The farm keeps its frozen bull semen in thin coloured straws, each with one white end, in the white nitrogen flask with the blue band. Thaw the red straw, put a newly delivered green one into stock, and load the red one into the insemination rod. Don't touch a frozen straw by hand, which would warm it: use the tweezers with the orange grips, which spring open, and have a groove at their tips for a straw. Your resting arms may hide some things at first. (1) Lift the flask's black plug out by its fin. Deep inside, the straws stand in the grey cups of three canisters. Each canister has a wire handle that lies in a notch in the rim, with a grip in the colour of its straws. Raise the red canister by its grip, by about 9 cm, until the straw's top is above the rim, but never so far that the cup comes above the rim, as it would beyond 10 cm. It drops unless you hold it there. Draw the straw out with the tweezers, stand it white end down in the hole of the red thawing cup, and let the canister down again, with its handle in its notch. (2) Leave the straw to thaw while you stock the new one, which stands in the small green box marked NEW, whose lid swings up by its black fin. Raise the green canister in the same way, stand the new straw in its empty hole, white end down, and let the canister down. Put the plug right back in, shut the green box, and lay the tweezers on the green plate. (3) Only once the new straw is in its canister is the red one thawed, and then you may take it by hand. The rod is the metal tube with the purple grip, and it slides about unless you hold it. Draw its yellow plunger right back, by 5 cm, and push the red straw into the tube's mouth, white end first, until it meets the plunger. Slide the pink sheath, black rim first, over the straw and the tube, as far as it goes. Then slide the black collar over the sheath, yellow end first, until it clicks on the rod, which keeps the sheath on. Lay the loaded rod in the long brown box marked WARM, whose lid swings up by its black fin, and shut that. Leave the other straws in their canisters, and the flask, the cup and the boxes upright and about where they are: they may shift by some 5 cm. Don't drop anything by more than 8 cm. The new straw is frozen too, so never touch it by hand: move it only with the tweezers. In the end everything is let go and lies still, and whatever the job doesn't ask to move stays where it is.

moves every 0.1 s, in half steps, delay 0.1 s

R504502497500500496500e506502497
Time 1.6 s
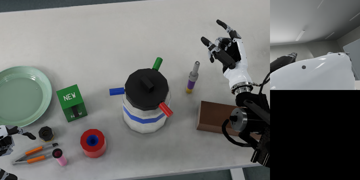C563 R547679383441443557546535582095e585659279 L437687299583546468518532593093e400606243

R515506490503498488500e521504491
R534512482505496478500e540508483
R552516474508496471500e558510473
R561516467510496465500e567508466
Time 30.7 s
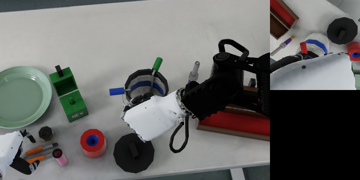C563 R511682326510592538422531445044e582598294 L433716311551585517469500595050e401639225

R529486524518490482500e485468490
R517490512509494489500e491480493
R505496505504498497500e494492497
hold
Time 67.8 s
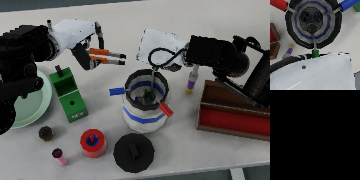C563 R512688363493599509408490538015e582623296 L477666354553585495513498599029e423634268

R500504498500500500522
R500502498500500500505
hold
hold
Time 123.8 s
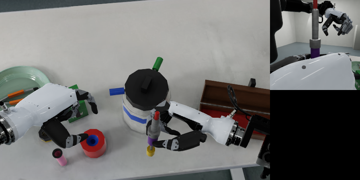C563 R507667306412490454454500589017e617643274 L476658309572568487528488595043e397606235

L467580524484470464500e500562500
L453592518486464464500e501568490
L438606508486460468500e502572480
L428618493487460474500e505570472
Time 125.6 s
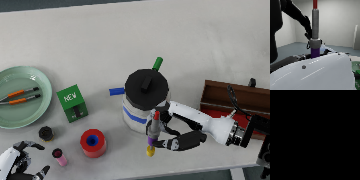C563 R507667306411490455455499589017e617643273 L444705304585538535462500592043e400636222

R509490511513510512490 L519514508
R509492511513512512490 L519514510
R509494511510512513490 L519514510
R507492509510512513490 L521514509500502500500e513526496
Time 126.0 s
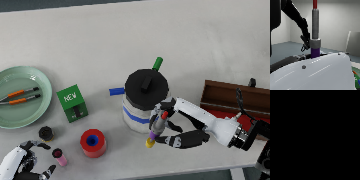C563 R508664308409486460462487591017e617646271 L447708306585538535462500592043e402639223

R507494511513512512490 L521514509e513528492
R507492511513512512490 L520522500
R509492511512512514490 L516518500
R509492509512512514490 L512510503
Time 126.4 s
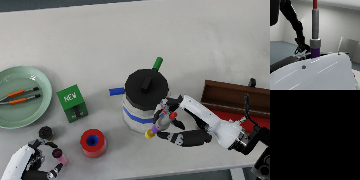C563 R510662310408481466471475592017e616649269 L451711307586538535462500593043e404643223

R507494511513512512490 L508506503500502500460
R507494511513512512490e487536474 L504502502500502500460
R503498506507506507490e491532475 L502500500500500500477e503508488
R502504500501504506490 L502500500500500500487e506508485
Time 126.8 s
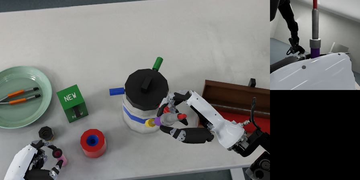C563 R511660312407477471481464591017e615654266 L451711308586538535463500593017e405645223

R503500504503506506490 L503506494496500500487
R503498504503504504490 L503504494498500500487
hold
hold
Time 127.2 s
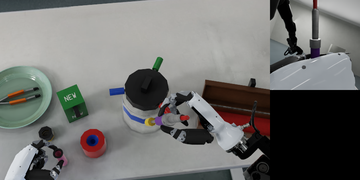C563 R512660312407474473484462591017e613657264 L452712308586538534463500593017e405645222

hold
L500494500
L502490500
Re496516483 L500488500
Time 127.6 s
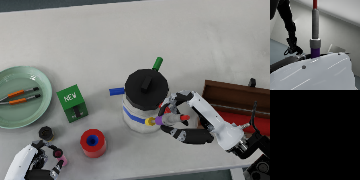C563 R512660312407474473484462591017e613657264 L452711308586538535462500593018e405645222

Re497518479 L498490502
R500506500 L498490502
L498490502e502502486
L498488502e502502484
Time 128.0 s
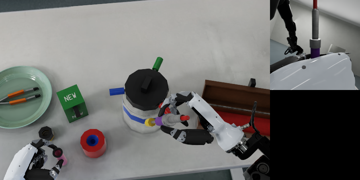C563 R512660312407474473484462591017e613659262 L452709308586538535463500593018e404644221

L501496494
L502494496
Re496514483 L500492500
Re496514483 L498490500
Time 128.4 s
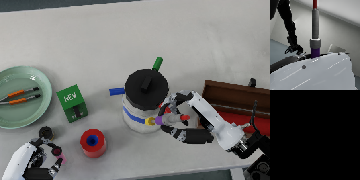C563 R512660313407474473484461591017e613659261 L452708308586538534463500593018e404644219

L498490500
L498490500
L498492502e501502488
L498494502e503504488
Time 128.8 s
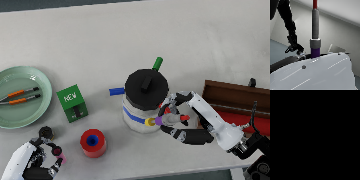C563 R512660312407474473484462591017e612661260 L452706308586538534463500593018e404643219

L503502494
L502502496
hold
hold
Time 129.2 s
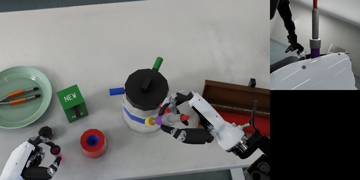C563 R512660313407474473484462591017e612661260 L451706308585538535462500593018e404643218

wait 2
L500498502e500500502
L499492508499498496490e500500502
L500486516497494490490e500500504
L501478522498490486490e501502506
L504472529498486482490e501502508
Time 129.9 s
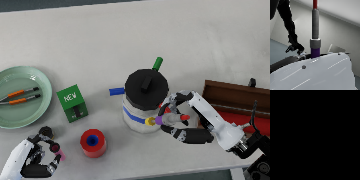C563 R512660313407474473484462591017e612661259 L451704309586535537460503591018e404643218

L506468533497484475490e501504510
L508462535495484473490e503504510
L510458535492484469490e503504510
L516456536490484465490e502504512
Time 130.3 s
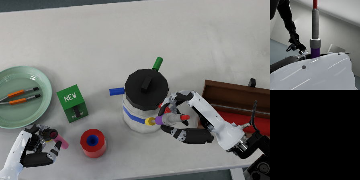C563 R512660313407474473484462591017e612661259 L452698316586521546451515586018e404644220

L520456535491484461490e502504516
L526450533489486458490e504504517
L532448532487488456490e504504517
L541446527486492452490e504504519
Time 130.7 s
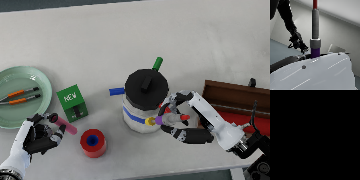C563 R512660313407474473484462591017e612661259 L456689323583501555449538577018e405645222

L548444522484494450490e504504519
L552438517482498449490e504504519
L561436510482502449490e504504519
L566434502482506449490e504504519
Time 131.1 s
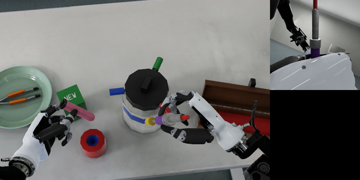C563 R512660313407474473484462591017e612661259 L466678326577479560464564568018e406646226

L571428497480510447490e505504521
L574424489480514447490e505502521
L577420481482518449490e505502521
L576418475484520454490e505502521
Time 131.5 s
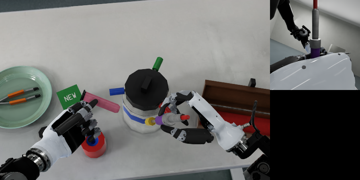C563 R512660313407474473484462591017e612661259 L480663325569460560497582558018e406646230

L574414469483522456490e505502521
L571412463485524456490e506502519
L564414458485526458490e504500519
L558418455487526462490e504500517
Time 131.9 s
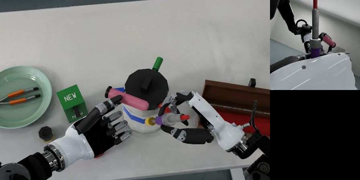C563 R512660313407474473484462591017e612661259 L494646318562445556533583544018e407647233

L552420452488526466490e504500517
L544424451490526470490e504500515
L536430454491524473490e504500513
L530440457493520477490e502500512
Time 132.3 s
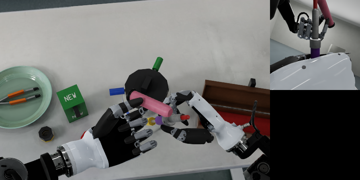C563 R512660313407474473484462591017e612661259 L504631308558436551559575528018e408647236

L525448463494518481490e503498510
L518458468496516485490e503498508
L513470477497512490490e501500506
L508482487499506494490e501500504
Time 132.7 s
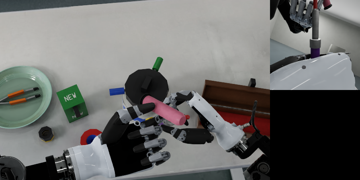C563 R512660313407474473484462591017e612661259 L508621301555431547571568517018e409647238

L503492494e500500502
L500496498
hold
hold
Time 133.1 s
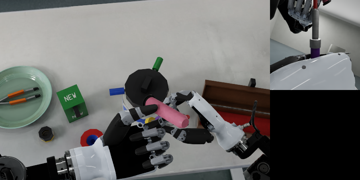C563 R512660313407474473484462591017e612661259 L509620300554430546573567515018e409647238

hold
L508498499491502493490e505506505
L529500498473508474490e520520515
L553506495453516456490e539534527
L565510498442516450490e550542532
L567516498445514459490e550538532
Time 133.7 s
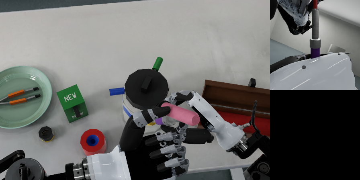C563 R512660313407474473484462591017e612661259 L515621300543433560586551495018e413651241

L549514498463512473490e537526523
L522504499485506488490e519512510
L506500501
hold
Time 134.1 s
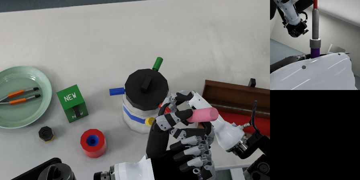C563 R512660313407474473484462591017e612661259 L523623300537441572592534480018e419656245

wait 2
L500508502
L500516504
L500512504
L498512504
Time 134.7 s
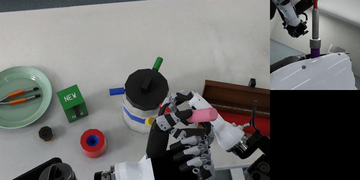C563 R512660313407474473484462591017e612661259 L523624300537441572592533480018e420656245

L496512503
L496516503
L498514504
L498510504
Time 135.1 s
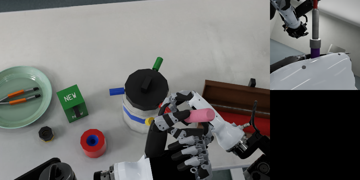C563 R512660313407474473484462591017e612661259 L522626301537441572592533480018e419656244

L498508504
L498510502
L498510502
L498510504
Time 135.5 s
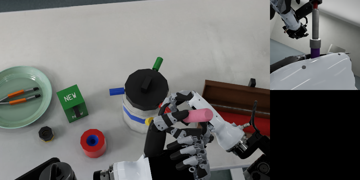C563 R512660313407474473484462591017e612661259 L522628301537441572592533480018e419656244

L498510504
L498508502
L498508502
L498510502
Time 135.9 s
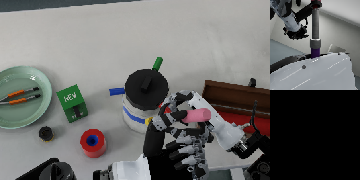C563 R512660313407474473484462591017e612661259 L522629302537441572592533480018e419656244

L498512502
L498510502
L498508502
L498508502
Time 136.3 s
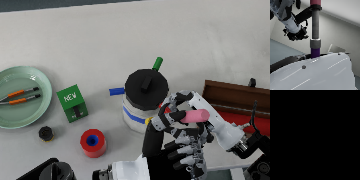C563 R512660313407474473484462591017e612661259 L521630302537441572592533480018e419656243

L498510504
L498508502
L498506500
hold
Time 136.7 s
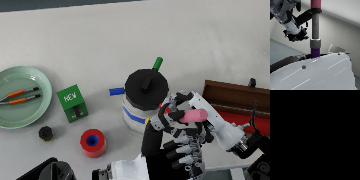C563 R512660313407474473484462591017e612661259 L521631303537441572592533480018e419656243

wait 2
L498512504
L495520507
L493526509
L493526509
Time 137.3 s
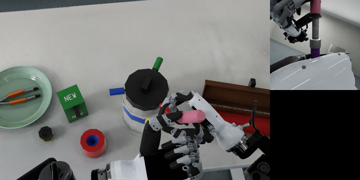C563 R512660313407474473484462591017e612661259 L520634303537441572592533480018e419656243

L493526509
L493526509
L493524507
L495524507
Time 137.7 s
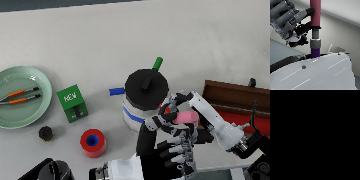C563 R512660313407474473484462591017e612661259 L519639305537441572592533480018e419657242

L495520507
L495518507
L497514506e497492512
L498512504e495490511
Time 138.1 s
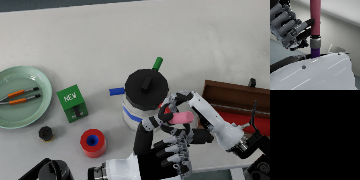C563 R512660312407474473484462591017e612661259 L518643307537441572592533480018e420657242

L498506502500500500540
L500504502500500500540
L500502502500500500528
L500500500500500500507
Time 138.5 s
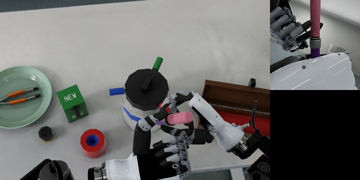C563 R512660313407474473484462591017e612661259 L517644307537441572592533480045e419656243

hold
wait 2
L497500492
L494500485
L492502483
